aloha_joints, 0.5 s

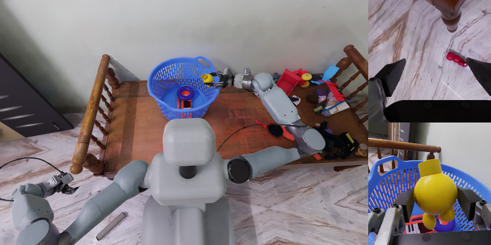R joints -135 -16 115 97 76 -11 -49, 530 -147 375, 39 88 -26, 91 -34 23, 57. L joints 1 50 69 -94 -30 -26 50, 73 660 45, 40 -10 -91, -76 -60 -27, 90. Camera -196 26 1117, 51 -3 -86, -6 -100 0
[0.019, 0.873, 1.206, -1.641, -0.527, -0.454, 0.878, 0.89, -2.355, -0.274, 2.008, 1.694, 1.324, -0.191, -0.857, 0.57]

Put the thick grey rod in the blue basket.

[-0.057, 0.854, 1.412, -1.612, -0.423, -0.496, 0.765, 0.89, -2.351, -0.484, 1.981, 1.589, 1.263, -0.270, -0.826, 0.16]
